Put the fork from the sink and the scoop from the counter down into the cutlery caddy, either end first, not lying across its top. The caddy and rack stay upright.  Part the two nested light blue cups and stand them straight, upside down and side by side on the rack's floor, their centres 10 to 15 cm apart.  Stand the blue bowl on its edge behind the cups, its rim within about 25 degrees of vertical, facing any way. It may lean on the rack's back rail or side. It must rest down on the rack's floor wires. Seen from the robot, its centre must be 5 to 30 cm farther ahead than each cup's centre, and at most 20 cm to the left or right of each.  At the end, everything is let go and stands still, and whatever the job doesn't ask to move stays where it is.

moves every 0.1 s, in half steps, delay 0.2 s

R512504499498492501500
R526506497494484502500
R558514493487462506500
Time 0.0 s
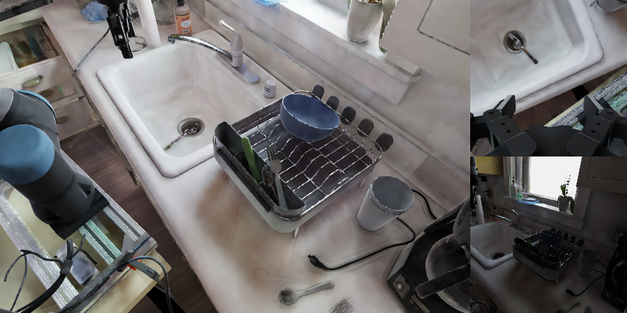C552 R436596406500600501517501401085

R588520489481444507500
R625530485472420512500
R655536480467404514500
R675542478463390515500
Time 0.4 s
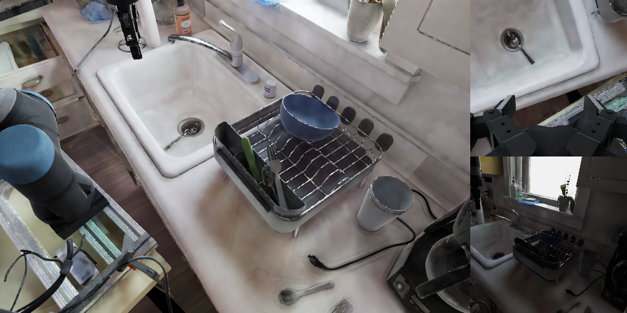C552 R444598405498600495533496406085

R687544477459384518500
R693546475457380519500
R695546477458378520500
R695546477457380525488
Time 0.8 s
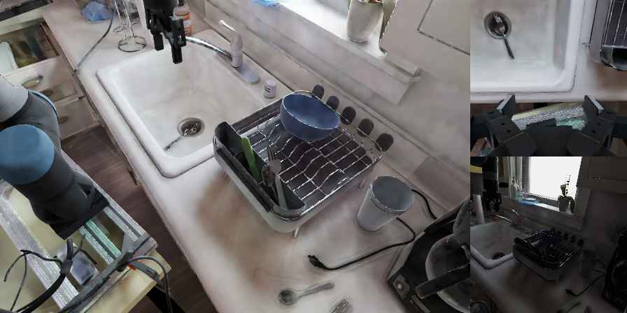C552 R468603402499597476576485437085

R697546476456380527488
R697546476453382530475
R697544476451382533475
R697544476451382533469
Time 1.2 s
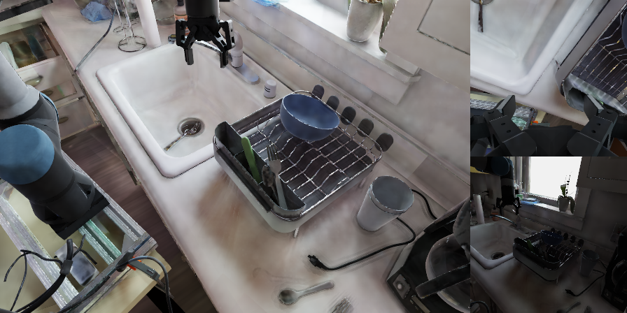C552 R491608400506591460598487485076

R698544478449384533475
R686542479453392532469
R672540481456400529476
R639532485464420525482
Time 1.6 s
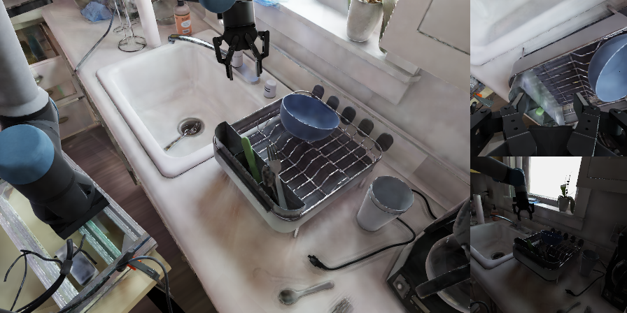C552 R515613397517583447594502534051

R609526487470436519488
R572518490481458514494
R541512492488476508500
R524508495493488504500
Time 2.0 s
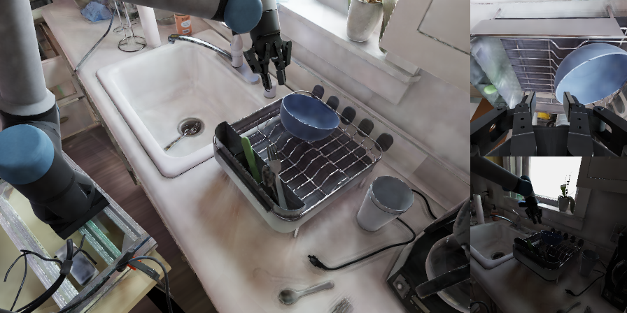C552 R529616396526578443580515558036

R512506497497494503500
R505506496
R503504497
R501504498
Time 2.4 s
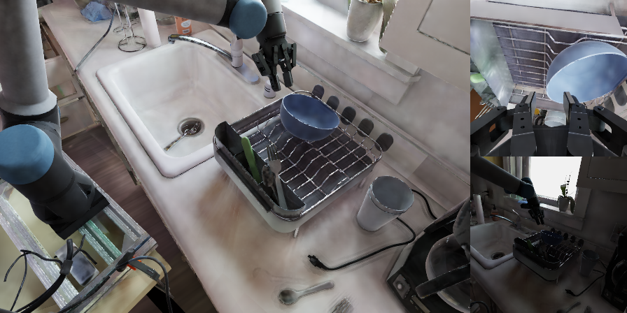C552 R531616396527577443577518561036

R499504498
hold
hold
hold
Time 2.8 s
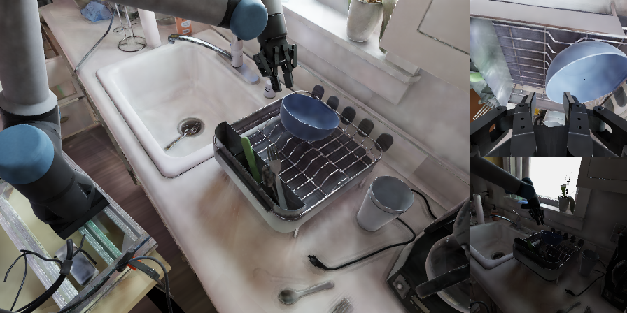C552 R531617395527577443577518561036

hold
R502508493
R506516484
R513534467
R521550450
R526564438
R529574429501500502500
R527570436
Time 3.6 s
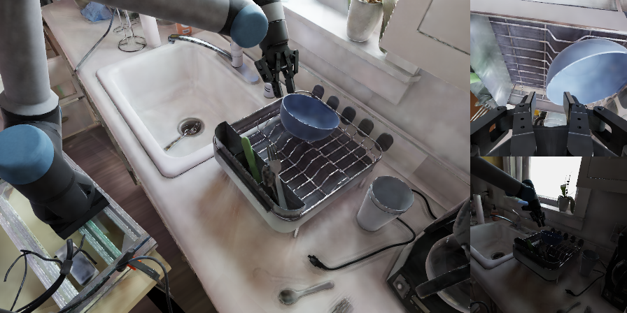C552 R533621391527577443577518561036

R523564443
R517550458
R512538469
R507526481
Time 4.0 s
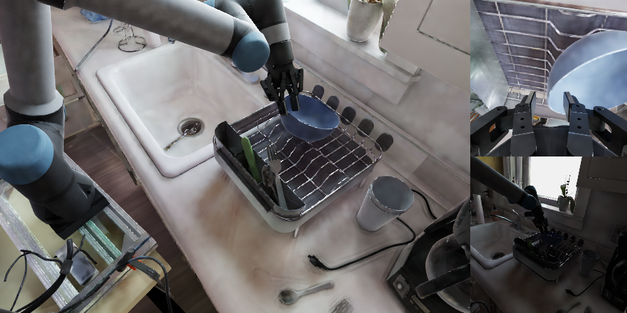C552 R537629383527577443577518561036

R504516491
R501510496501500502464
R499506498501500502464
R500504500501500502464
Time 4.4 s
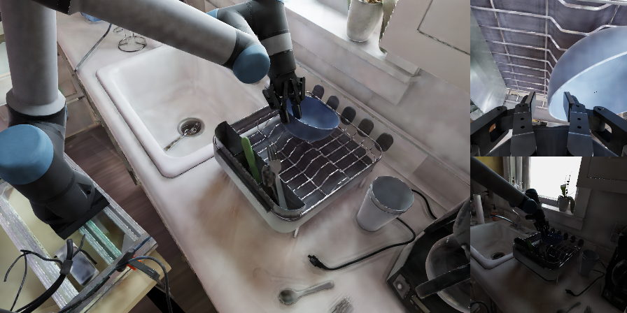C552 R537631381527578443577518561036

hold
R500502500500500500472
R500500500500500500486
R500498500500500500494
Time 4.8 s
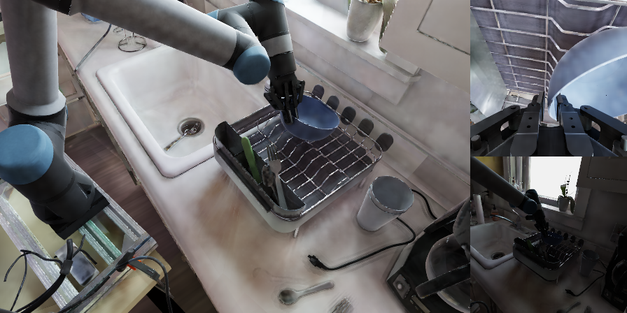C552 R537632381526578443577519561006

R500498500500500500494
R500492500497500505494
R498484499493500510494
R495464497485500521494
R493446496480502531494
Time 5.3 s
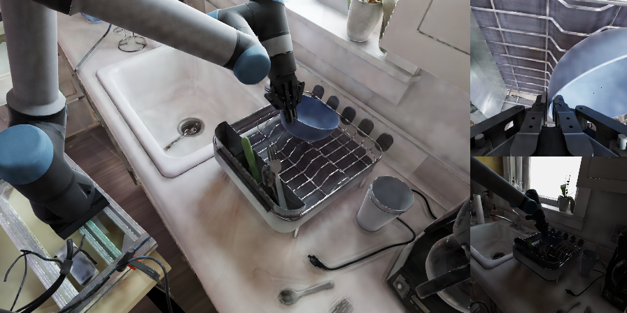C552 R537632381525578442577520561006

R488424495483510534494
R484404494487520535494
R482398497507540519494
R480398502526558505494
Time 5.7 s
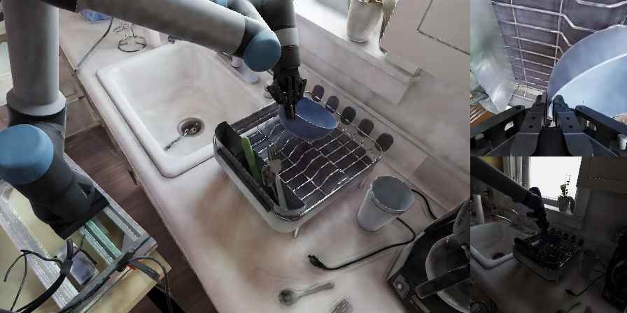C552 R536625380514576437575534557006

R484414511547578484494
R487428520561592468494
R499446532571604459494
R509462539576612455494
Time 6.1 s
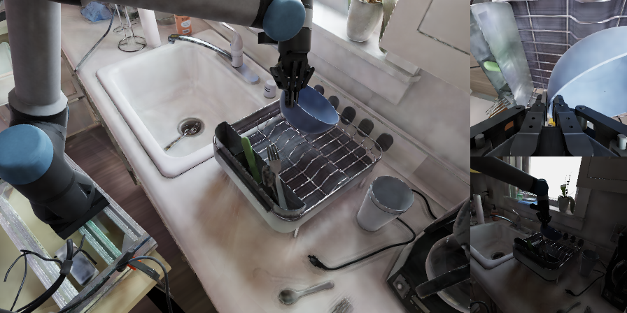C552 R534615381498584445587528541006

R522478546581616456494
R533492551584620459494
R540502553584620461494
R545508556586622465494
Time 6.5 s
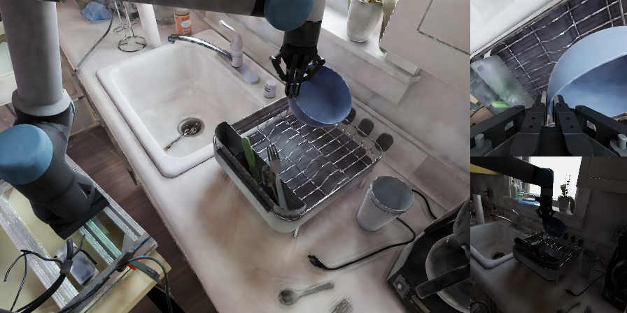C552 R536613386497598481600502494006

R551514554587622469494
R555516553588620472494
R560520547591620476494
R563524544594618481494
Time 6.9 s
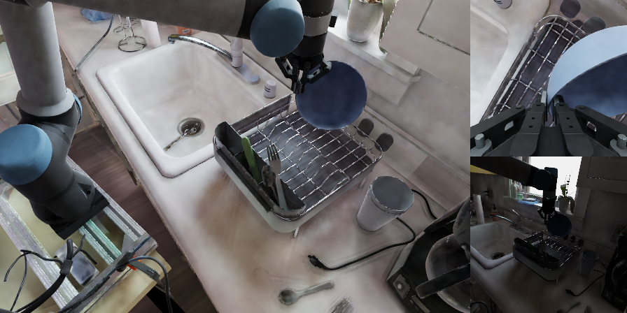C552 R541615392508599512587499451006

R561526538591608484494
R558526533586598489494
R547520526571578492494
R537518519557560496494
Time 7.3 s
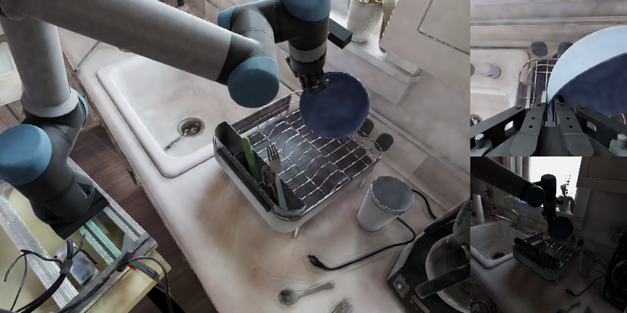C552 R550619398531586541552521417006

R522512512537540498494
R512508507522524498494
R506504505512512499494
R501502502506506500494
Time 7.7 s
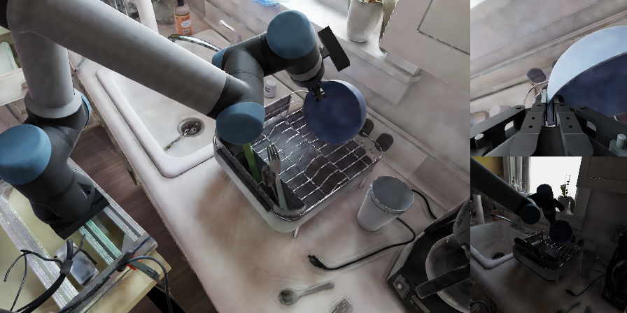C552 R553621400541577549536536414006

hold
hold
hold
hold
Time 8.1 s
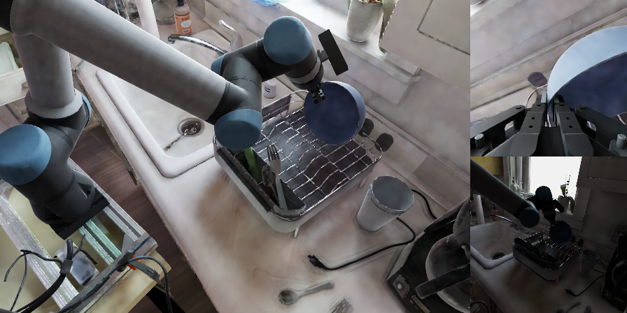C552 R554621400542576550534538414006

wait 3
R502504501
R502512501499500498494
R502524501499502498494
R503534503
R503540503499504498494
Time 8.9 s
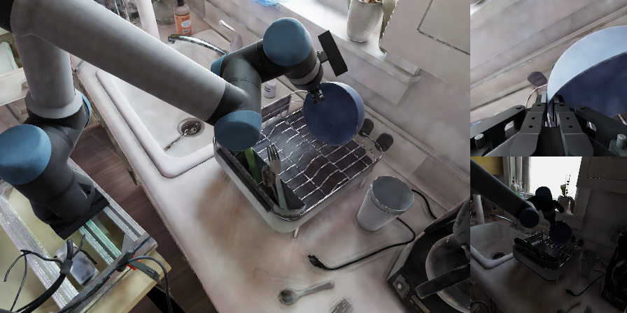C552 R554622400542575550534538414006

R504544505
R504538505
R502530506
R501522504
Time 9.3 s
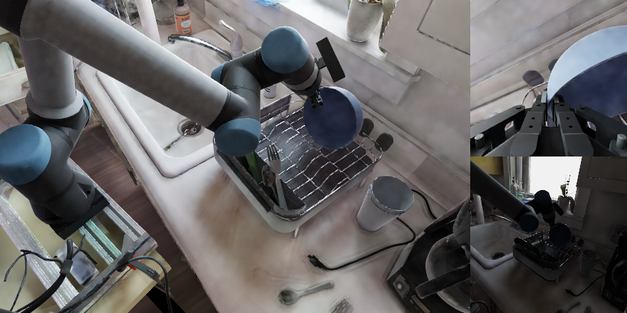C552 R554627400544575549532538413006

R499514504
R499508504499500498524
R499504504500500500524
R499504502500500500524
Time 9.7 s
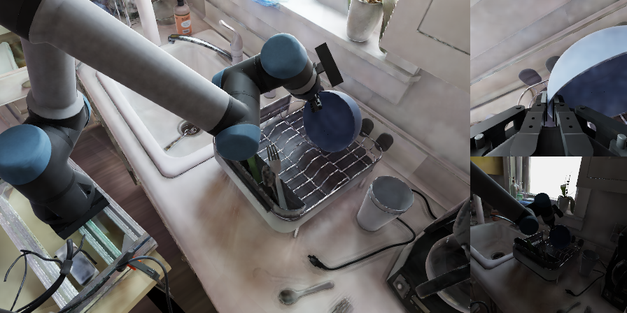C552 R554628400544575549532538413006

R499502502498500501524
R499502502498500501520
R500502500498500501506
R500500500
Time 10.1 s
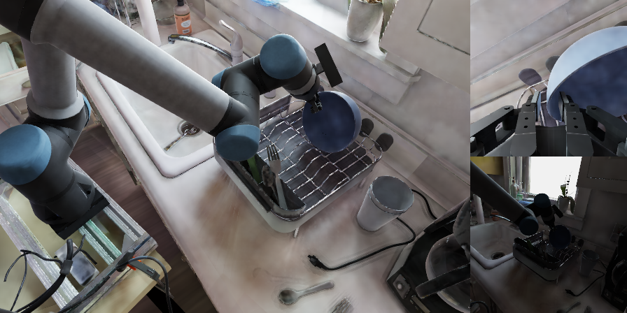C552 R554629401544575549532538413030

hold
hold
hold
hold
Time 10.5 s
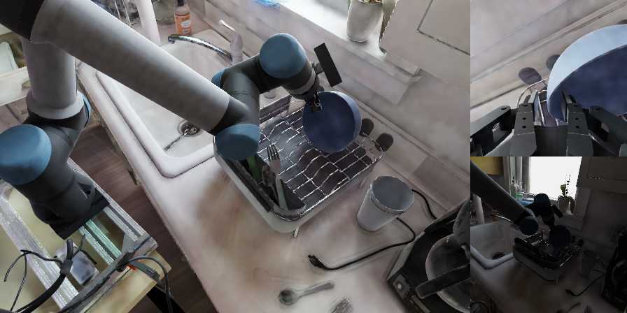C552 R554629401544576549532537413030

hold
R496488495
R490480488
R478462467
R464444446
R449430411498502499500
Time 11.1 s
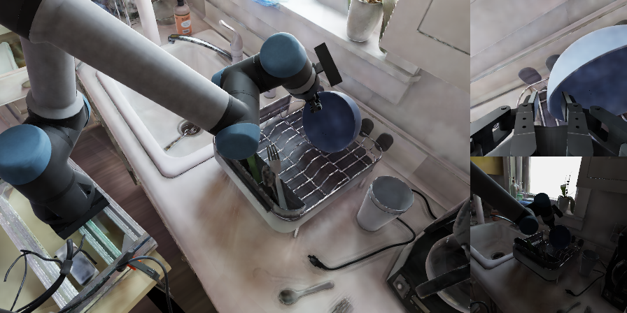C552 R553627399544576549532537413030

R436418381495502497500
R426416351493502498500
R419416330491502496500
R417424316491504496500
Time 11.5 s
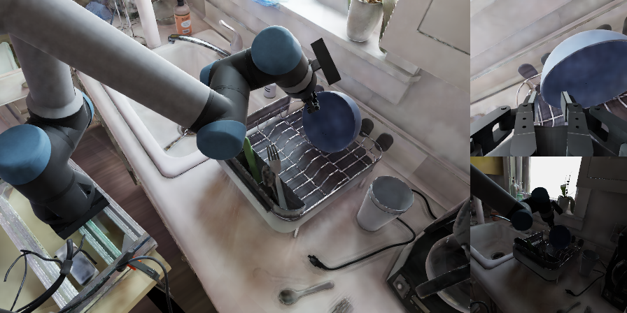C552 R548620389544576547532536412030

R417430307489504497500
R421446300486506496500
R426462295482506495500
R431480291479506493508
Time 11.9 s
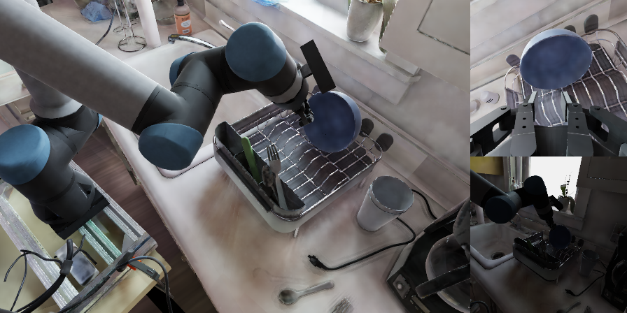C552 R539611366546578543531531410030

R436496287477506494508
R445518289477506494512
R452536291477506494512
R464566302477506494508
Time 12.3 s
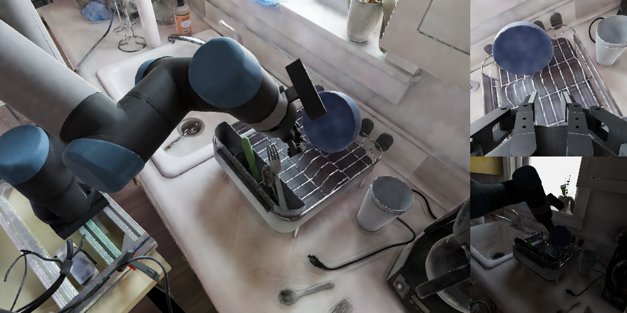C552 R530609338549580534530521407036

R475592312479506493500
R486618321480506495500
R494638329482506495500
R500652334482506495500
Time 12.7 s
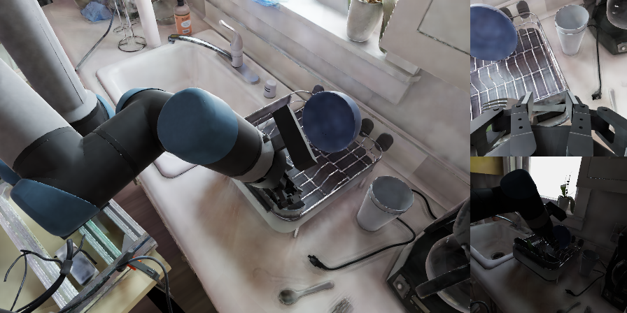C552 R528616317552581527528513405042

R503660337482506497500
R504652349484504496500
R504644362486504496500
R501616389489504497500
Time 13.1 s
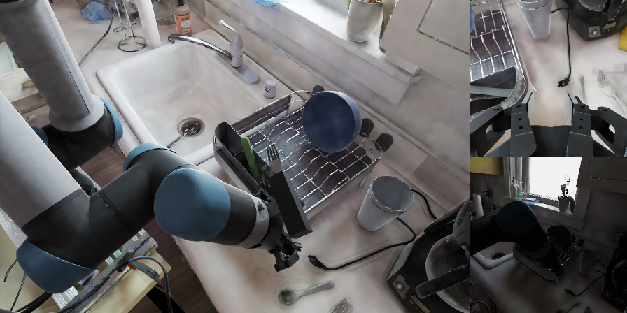C552 R528634297554582519526505404042

R500594413491502498500
R500562442494502500500
R500538463
R498520480
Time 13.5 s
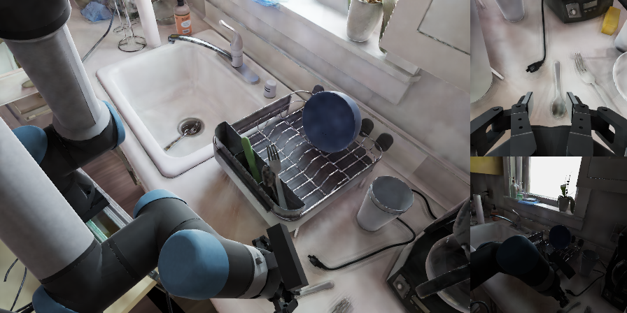C552 R529647285555582515525501403042

R499510488
R498504492
R498502494
hold
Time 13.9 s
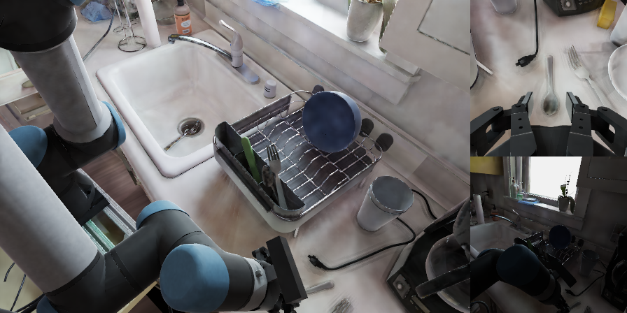C552 R529650282555582514525500403042

hold
hold
hold
hold
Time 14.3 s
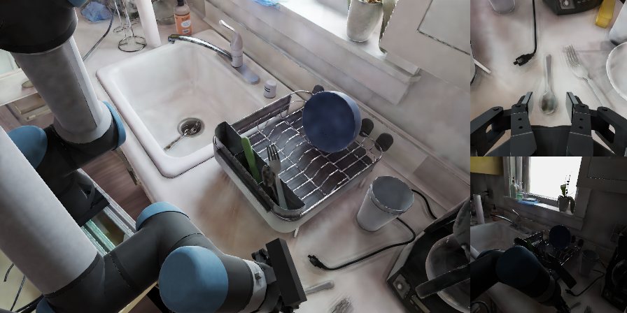C552 R528650282555582514525500403042

R501508504
R503516503
R506538505
R507558504
R508574506
R509584508
R507578508
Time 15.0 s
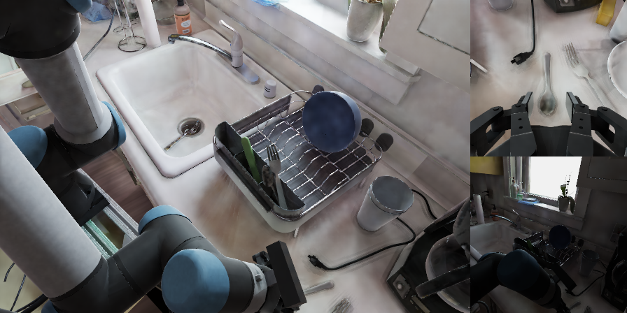C552 R529654282555582514525499403042

R507568508
R505552509
R502538508
R500524508
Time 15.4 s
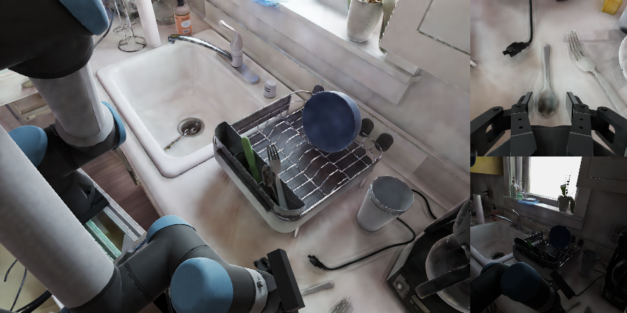C552 R530663282555582514525499403042

R500516508
R500510506502498499460
R500506506502498499460
R500506506502498499460
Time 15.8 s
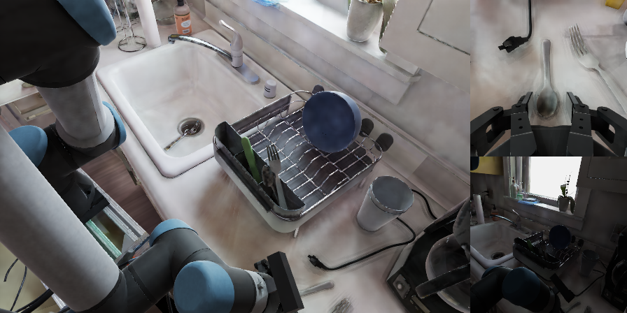C552 R531665282555582514525499403042

R500504506
R499502504500500500466
R499502502500500500474
R499502502501500502474
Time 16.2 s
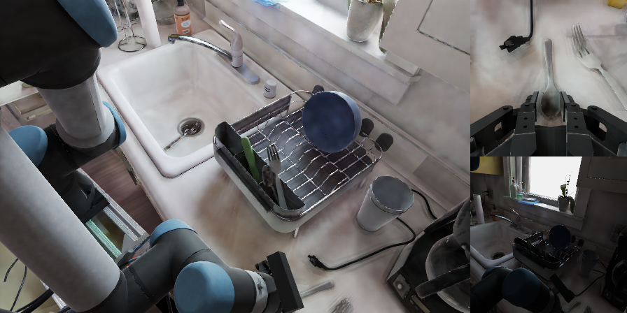C552 R531666282556582514526500403026

R499502502501500502474
hold
R492492500
R485480500
R470452505495502506490
R456422506493506510490
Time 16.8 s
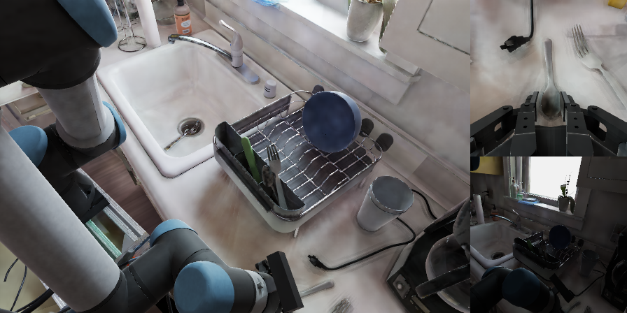C552 R530666283555582515526500403026

R437384518483512520490
R422356531475518528490
R410332549466522539490
R404318563459526545490
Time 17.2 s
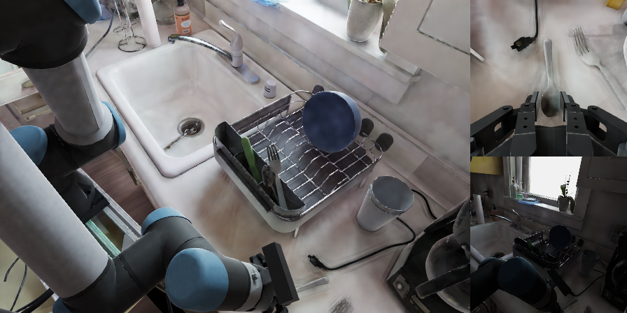C552 R525656284551586510523498403026

R399310575454528551490
R397306582453528553490
R401312597454522555490
R407320610457516558490
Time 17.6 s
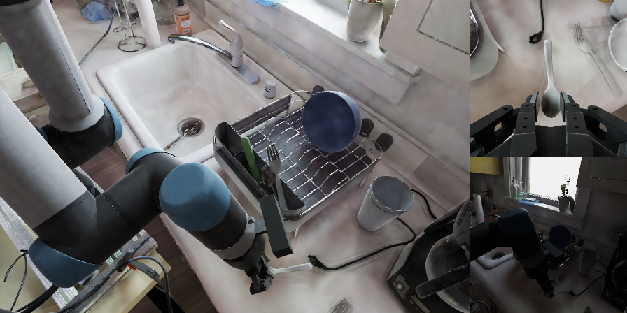C552 R513636292532594491514486402026

R417338637462502563490
R427356657465490566490
R434372675471478571490
R441382690476470574490
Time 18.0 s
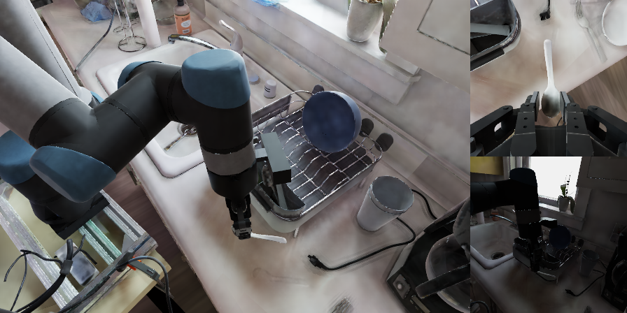C552 R501616310502596473517473405026

R445394699479468577490
R449404704481466578490
R456424708483468578490
R464440713484470575490
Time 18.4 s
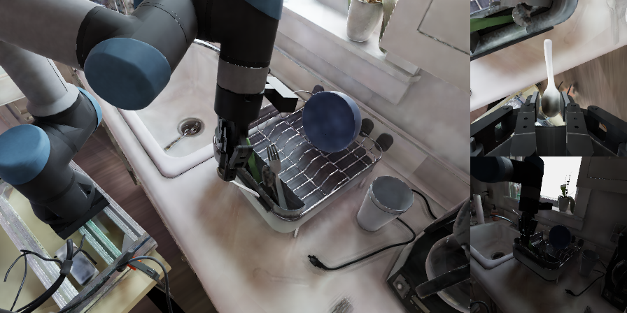C552 R495605330479591465535474410026

R473462701485476569490
R480480691485480563490
R489492655487486548490
R492500623490490536490
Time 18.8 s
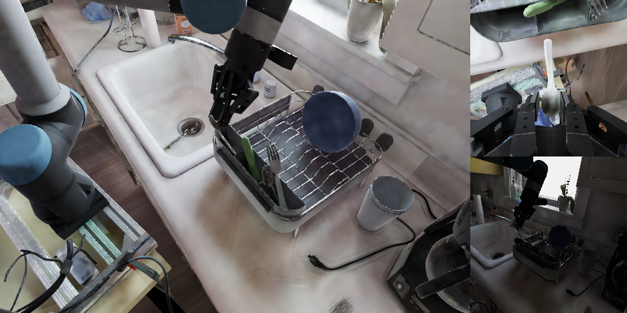C552 R491599355456579456552483416026

R497500582494494523490
R499500548498496513490
R501498527498498507490
R501496512
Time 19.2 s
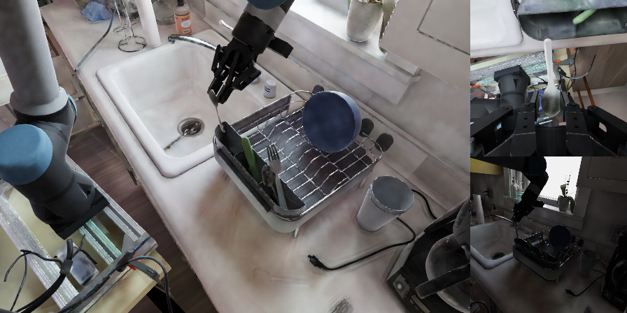C552 R490600369447569451558488419026

R502496506
R501494504
R502496501
R502496501
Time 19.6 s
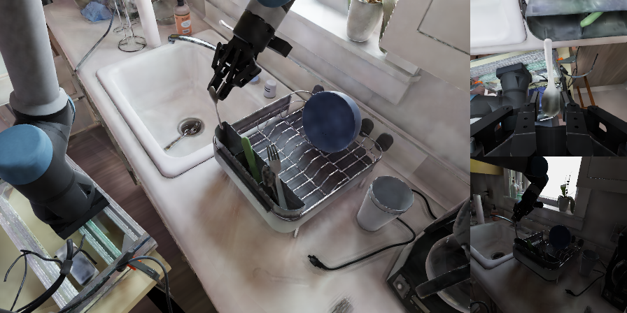C552 R490600371446568451558488420026

hold
hold
hold
hold
